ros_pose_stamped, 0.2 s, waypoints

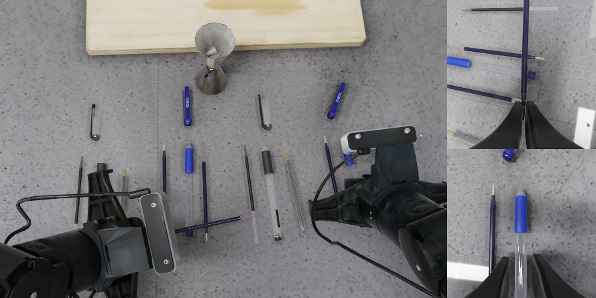R 329 -207 19, 46 6 -88, 13 -99 0, 18. L 262 45 50, 30 -49 -82, -95 -21 -23, 1. Camera 154 5 718, 30 -6 -95, -2 -100 6
right_pose: {position: {x: 0.3290, y: -0.2073, z: 0.0191}, orientation: {x: -0.969, y: -0.066, z: -0.240, w: 0.014}}
right_gripper: {position: 0.0182}
left_pose: {position: {x: 0.2621, y: 0.0448, z: 0.0500}, orientation: {x: 0.722, y: -0.623, z: 0.287, w: 0.091}}
left_gripper: {position: 0.0011}

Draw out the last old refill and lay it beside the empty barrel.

right_pose: {position: {x: 0.3281, y: -0.2098, z: 0.0515}, orientation: {x: -0.968, y: -0.059, z: -0.244, w: 0.016}}
right_gripper: {position: 0.0179}
left_pose: {position: {x: 0.2741, y: -0.0041, z: 0.0653}, orientation: {x: 0.793, y: -0.509, z: 0.314, w: 0.121}}
left_gripper: {position: 0.0000}
